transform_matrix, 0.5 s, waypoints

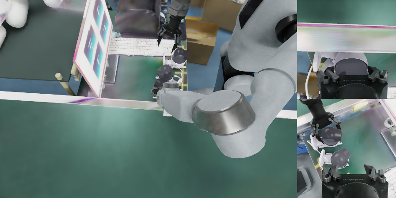R 364 -48 227, 21 22 -95, 89 -45 9, 71. L 356 90 70, 5 -58 -81, 100 5 3, 86. Camera 399 600 947, 3 -46 -89, -100 -7 0
right matrix: 0.408 0.889 0.209 0.364 0.867 -0.448 0.216 -0.048 0.285 0.093 -0.954 0.227; gripper: 0.071
left matrix: -0.028 0.998 0.052 0.356 0.813 0.053 -0.580 0.090 -0.582 0.026 -0.813 0.070; gripper: 0.086

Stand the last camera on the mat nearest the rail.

right matrix: 0.406 0.890 0.208 0.364 0.868 -0.447 0.216 -0.048 0.285 0.093 -0.954 0.227; gripper: 0.070
left matrix: -0.029 0.998 0.050 0.356 0.812 0.053 -0.582 0.090 -0.583 0.024 -0.812 0.062; gripper: 0.070
